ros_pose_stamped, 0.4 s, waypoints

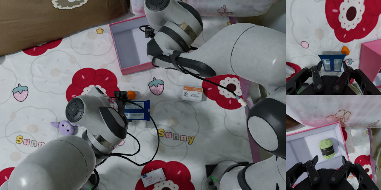R 561 -102 132, 13 -17 -98, -13 -98 15, 89. L 293 65 76, 12 -39 -91, 98 -7 16, 79. Camera 113 26 1111, 22 -2 -97, -7 -100 0
right_pose: {position: {x: 0.5608, y: -0.1016, z: 0.1323}, orientation: {x: 0.992, y: -0.062, z: 0.071, w: 0.081}}
right_gripper: {position: 0.0891}
left_pose: {position: {x: 0.2927, y: 0.0654, z: 0.0763}, orientation: {x: 0.725, y: 0.657, z: -0.085, w: 0.189}}
left_gripper: {position: 0.0789}

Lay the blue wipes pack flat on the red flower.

right_pose: {position: {x: 0.4980, y: -0.1370, z: 0.1423}, orientation: {x: 0.965, y: -0.250, z: 0.065, w: 0.036}}
right_gripper: {position: 0.0896}
left_pose: {position: {x: 0.3076, y: 0.0763, z: 0.0903}, orientation: {x: 0.845, y: 0.510, z: -0.005, w: 0.163}}
left_gripper: {position: 0.0590}
